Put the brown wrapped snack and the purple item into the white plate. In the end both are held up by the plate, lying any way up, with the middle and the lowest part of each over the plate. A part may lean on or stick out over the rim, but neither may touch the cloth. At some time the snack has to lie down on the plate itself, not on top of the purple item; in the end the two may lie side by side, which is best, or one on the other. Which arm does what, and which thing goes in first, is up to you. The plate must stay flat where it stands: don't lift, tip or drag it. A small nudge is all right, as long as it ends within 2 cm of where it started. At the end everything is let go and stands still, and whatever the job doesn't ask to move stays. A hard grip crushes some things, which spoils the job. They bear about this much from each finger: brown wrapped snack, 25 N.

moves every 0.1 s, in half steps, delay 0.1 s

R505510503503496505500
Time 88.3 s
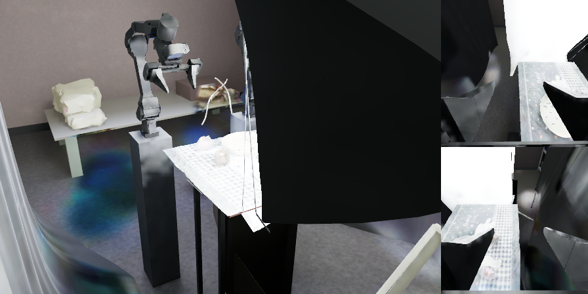C524 R469578527537567435413499450087 L576573589538562431413498451087

R522536513509484516500
R541570529514466530500
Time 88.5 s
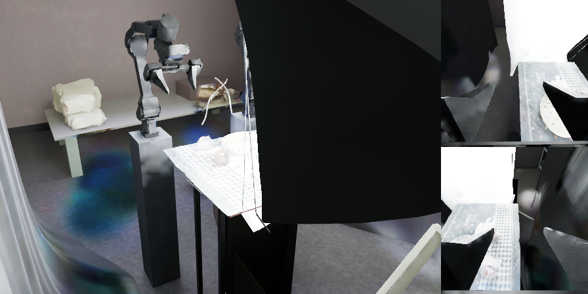C524 R470579528536569437414498448087 L576573589538562431413498451087

R555602547521450543500
R559624568525436555500
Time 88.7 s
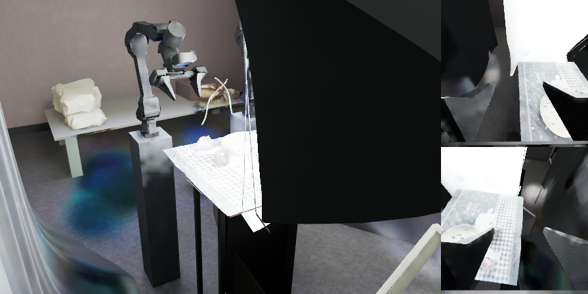C524 R474588532536577447423492437087 L576573589538562431413498451087

R553632585528426559500
R540630599530420560500
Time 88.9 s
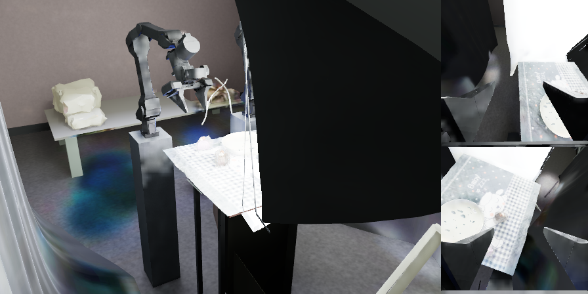C524 R479600540531588463442486420087 L576573589538562431413498451087

R525616604529420555500
R511600601528424549500
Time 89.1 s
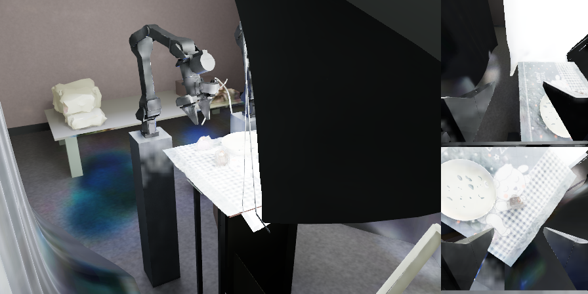C524 R482613550520596480470486406087 L576573589538562431413498451087

R501578590526434542500
R495556569519450533500
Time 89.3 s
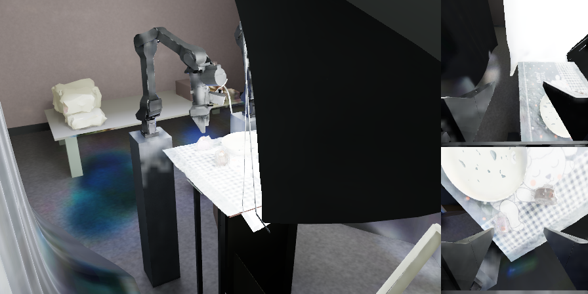C524 R482622560507599493498493400087 L576573589538562431413498451087

R495532542512468519500
R497512516505488507500
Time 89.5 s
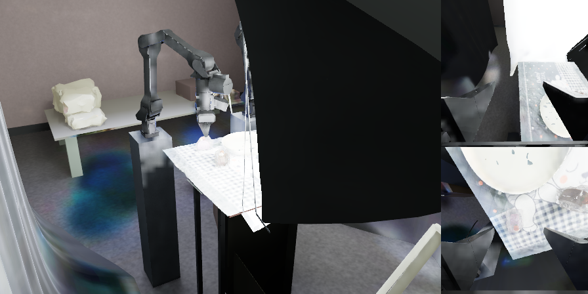C524 R481627566498600500514501401087 L576573589538562431413498451087

hold
hold
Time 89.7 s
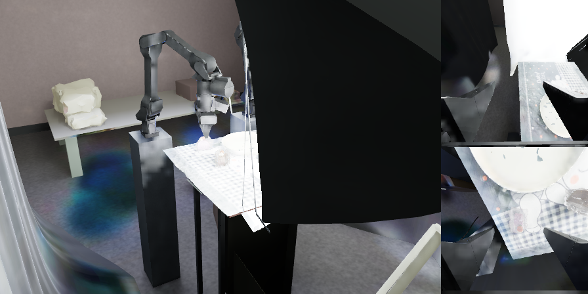C524 R481628567496600502517502401087 L576573589538562431413498451087

hold
hold
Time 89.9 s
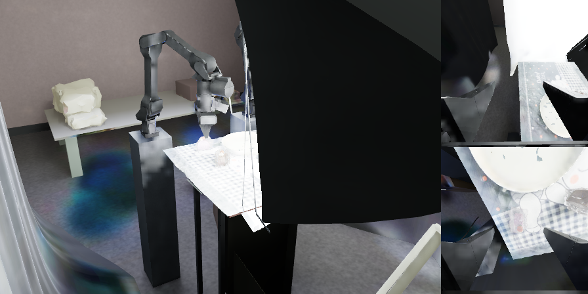C524 R481628567496600502517502401087 L576573589538562431413498451087

hold
R502524498500498500500
R503572497500494500500
R500586500500492500500
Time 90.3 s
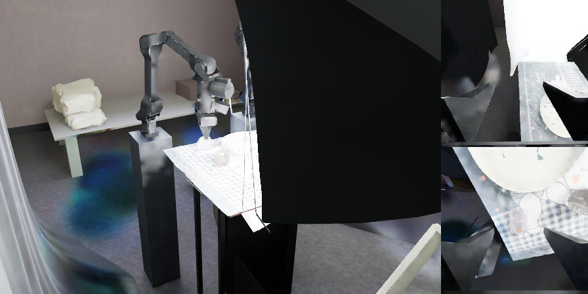C524 R481631567496600502517502402087 L576573589538562431413498451087

R498548500
R500510500
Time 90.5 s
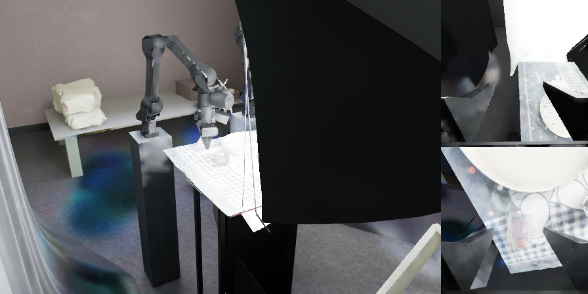C524 R481639567497600501520502402087 L576573589538562431413498451087

hold
hold
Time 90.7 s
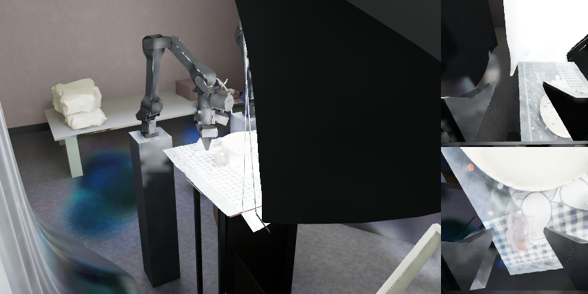C524 R481640567496600501520502402087 L576573589538562431413498451087

hold
hold
R502500500500500500460
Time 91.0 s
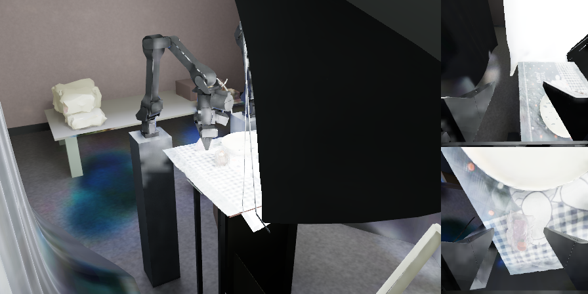C524 R481640567496600502520502402087 L576573589538562431413498451087

R500502502500500500460
R500502500500500500460
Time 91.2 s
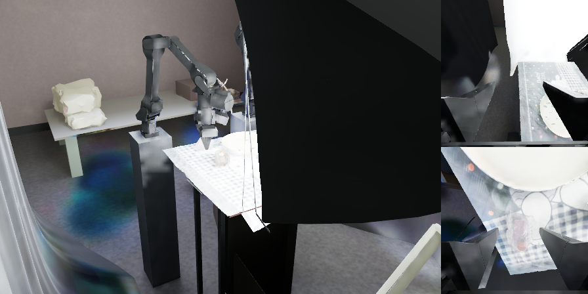C524 R481640567496600501520502402060 L576573589538562431413498451087

R500500500500500500460
R500498500500500500481
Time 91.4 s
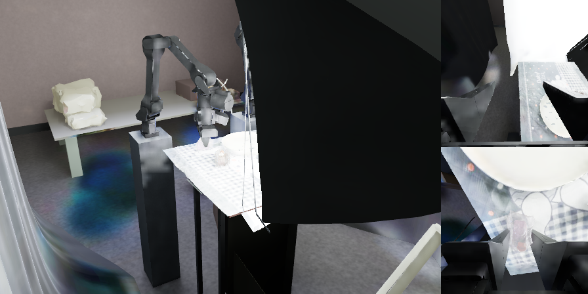C524 R481640567496600501520502402024 L576573589538562431413498451087

R498500500500500500491
R500500500500500500493
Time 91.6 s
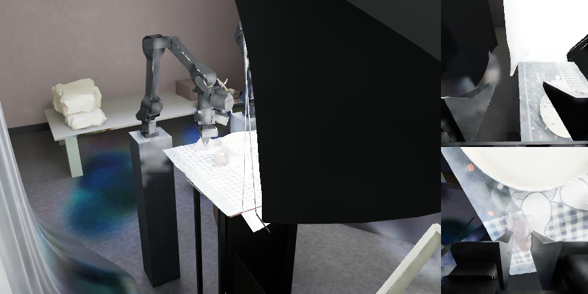C524 R481640567496600501520502402017 L576573589538562431413498451087

R500502500500500500493
R500500498500500500493
R500488500
R500476500
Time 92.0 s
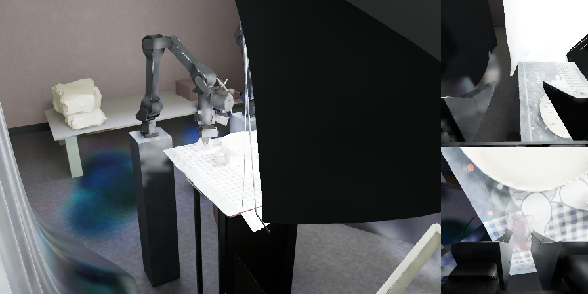C524 R481640567496600501520502402016 L576573589538562431413498451087

R500470500
R500468500
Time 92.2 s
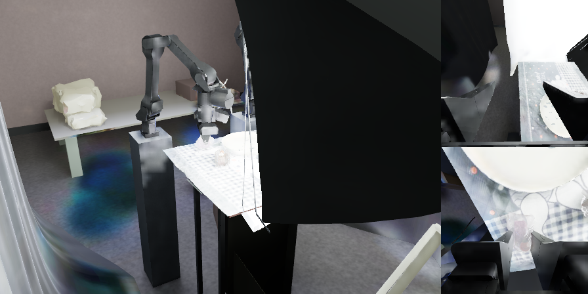C524 R481637567496600501520502402016 L576573589538562431413498451087

R500470500
R500470500
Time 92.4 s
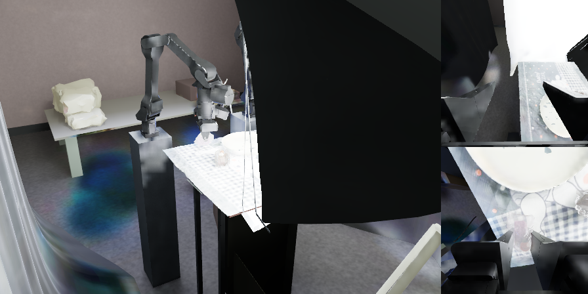C524 R481634567496600502520502402016 L576573589538562431413498451087

R502478500
R500490500
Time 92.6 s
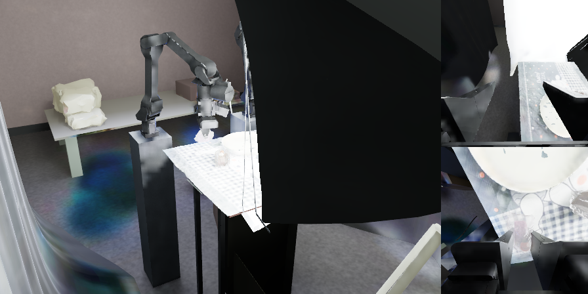C524 R481631567496600502520502402016 L576573589538562431413498451087

hold
hold
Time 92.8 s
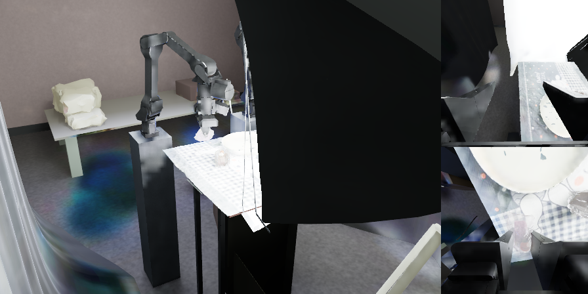C524 R481630567496600501520502402016 L576573589538562431413498451087

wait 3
R506500501500496500490
R529496500500486500490
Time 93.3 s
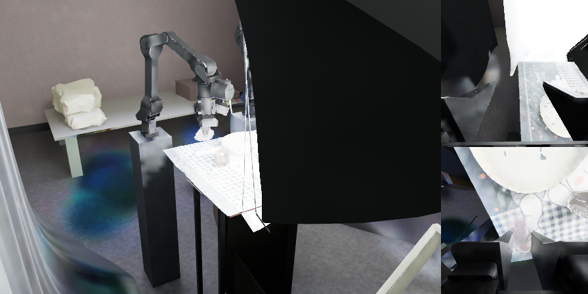C524 R481630567496600501520502402016 L576573589538562431413498451087

R555492502500472500490
R579490505500458500490
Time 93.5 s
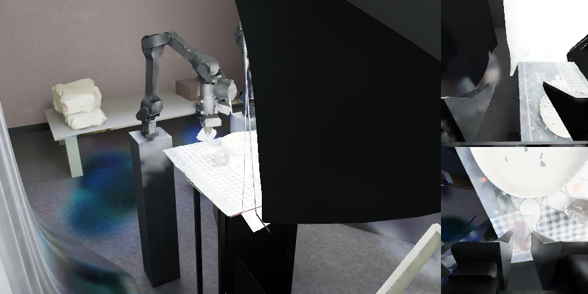C524 R485630567496600501526502403016 L576573589538562431413498451087

R596492511500450500490
R608496519500444500490
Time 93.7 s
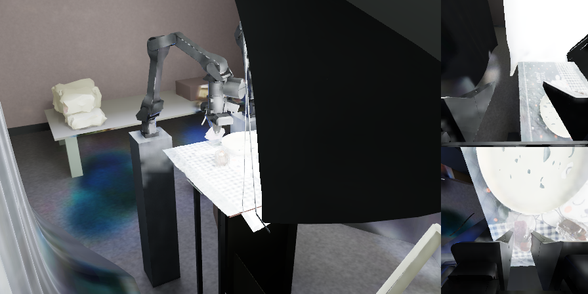C524 R493629567496600501541502409016 L576573589538562431413498451087

R610502530500442500490
R606508537500442500490
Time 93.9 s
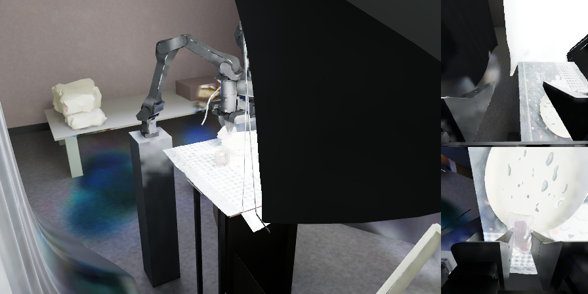C524 R504629569496600500558503418016 L576573589538562431413498451087

R595512543500446500490
R581512542500454498490
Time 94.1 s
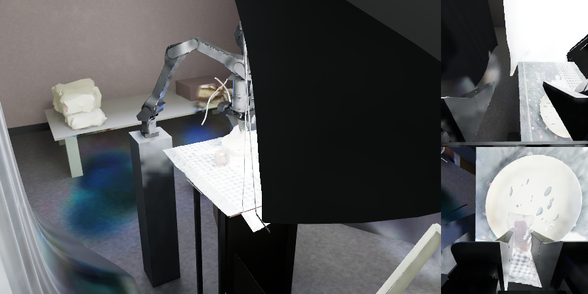C524 R514630573496600500573503432016 L576573589538562431413498451087

R560512535500464500490
R536510522500478500490
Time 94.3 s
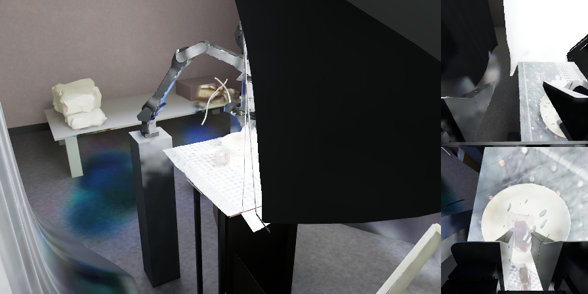C524 R522632577497600500583503444016 L576573589538562431413498451087

R514504509500492500490
R504502501
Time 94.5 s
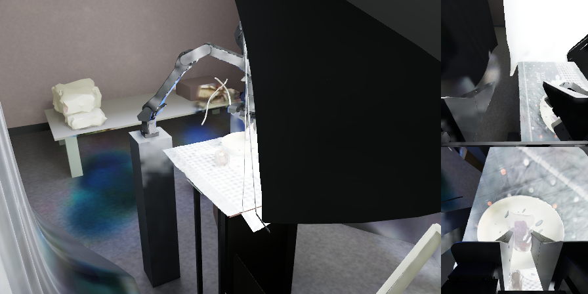C524 R525632578496600500586503449016 L576573589538562431413498451087

hold
hold
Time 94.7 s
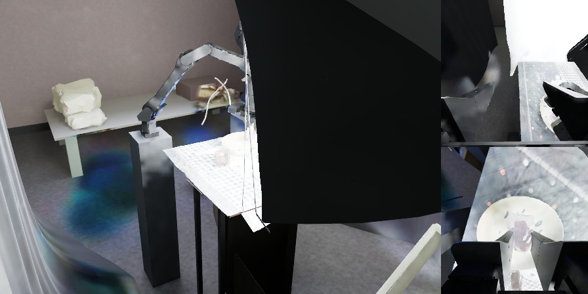C524 R525632578496600500586503449016 L576573589538562431413498451087

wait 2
R500514500
R500536500
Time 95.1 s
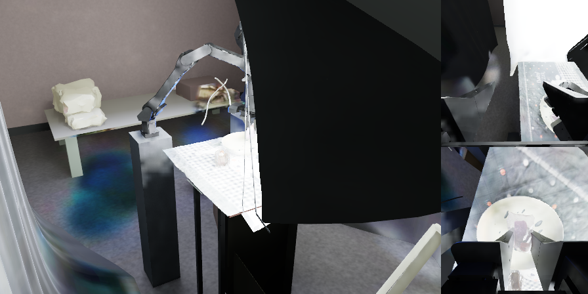C524 R525633578496600500586503449016 L576573589538562431413498451087

R500542500
R498526500
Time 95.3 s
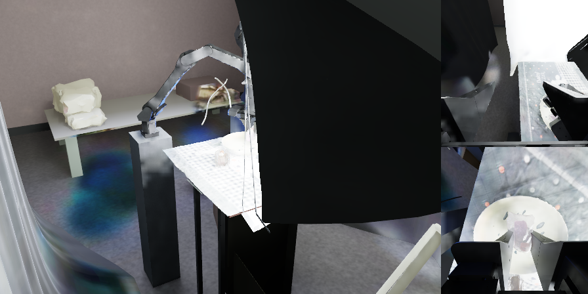C524 R525637578496600500586503449016 L576573589538562431413498451087

R500506500
hold
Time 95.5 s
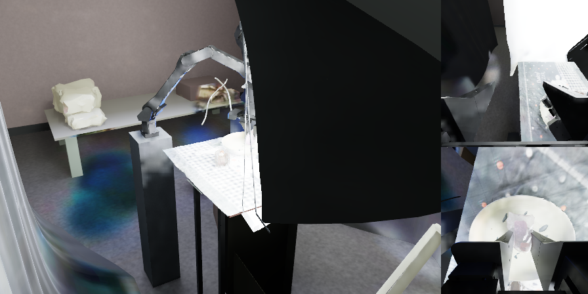C524 R524639578496600500586503449016 L576573589538562431413498451087

hold
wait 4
R500498500500500500540
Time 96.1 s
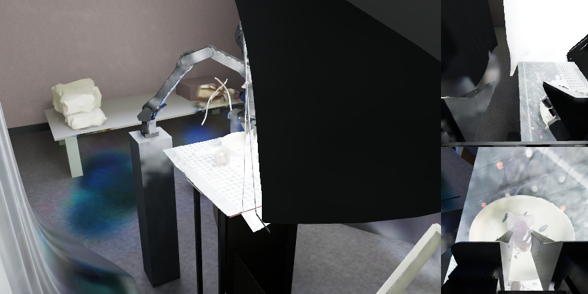C524 R525639578496600500586503449016 L576573589538562431413498451087

R500500500500500500540
R498500500500500500534
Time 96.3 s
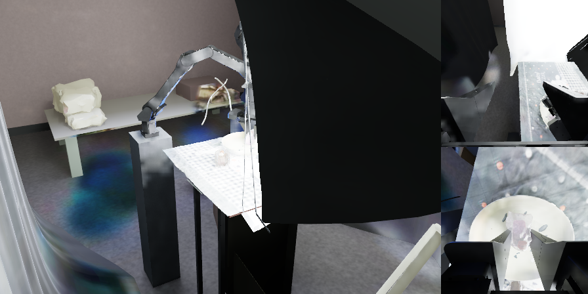C524 R525639578496600500586503449035 L576573589538562431413498451087

R500498502500500500512
R500488500
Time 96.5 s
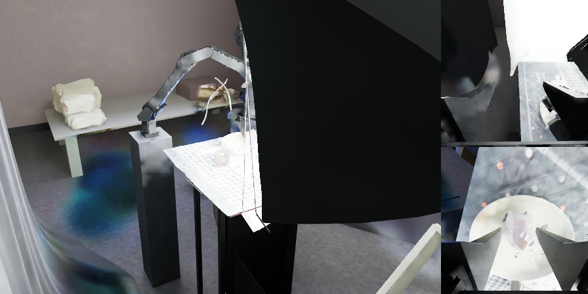C524 R524638578496600500586503449059 L576573589538562431413498451087

R500474498
R502470500
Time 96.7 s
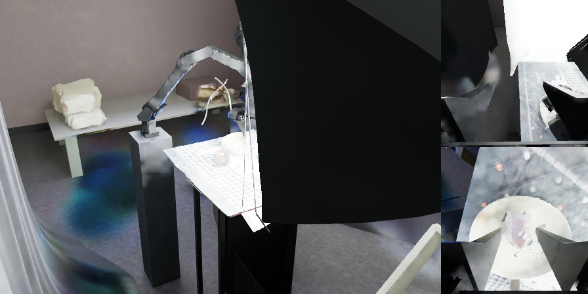C524 R525637578497600499586503449058 L576573589538562431413498451087

R498470500
R498470500
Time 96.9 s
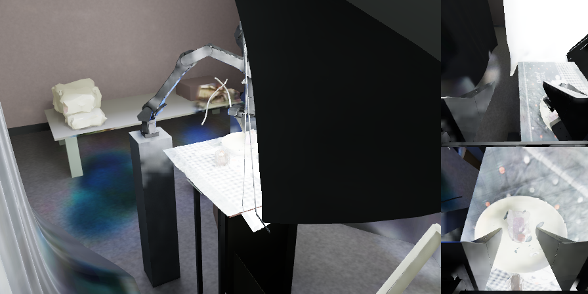C524 R525634578496600500586503449058 L576573589538562431413498451087

R500470500
R500470500
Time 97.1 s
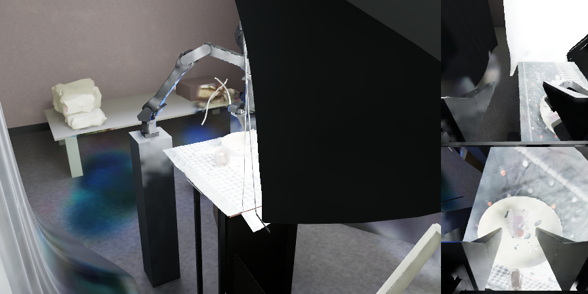C524 R525631578496600500586503449058 L576573589538562431413498451087

R498478500
R500488500
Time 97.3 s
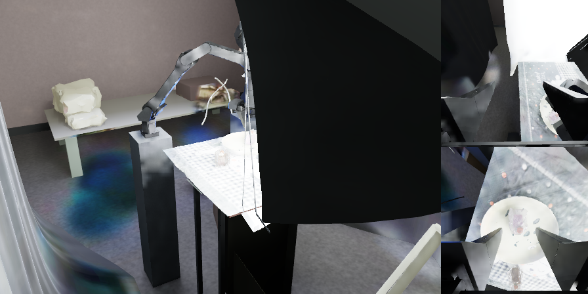C524 R525628578496600500586503449058 L576573589538562431413498451087

hold
hold
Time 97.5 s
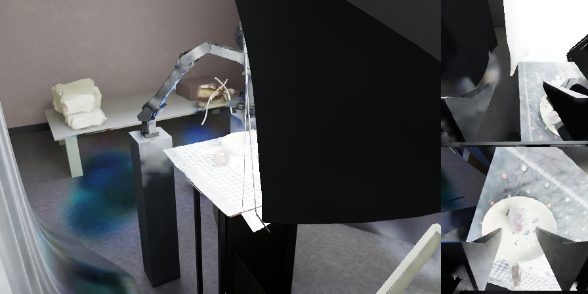C524 R525627578496600500586503449058 L576573589538562431413498451087

hold
hold
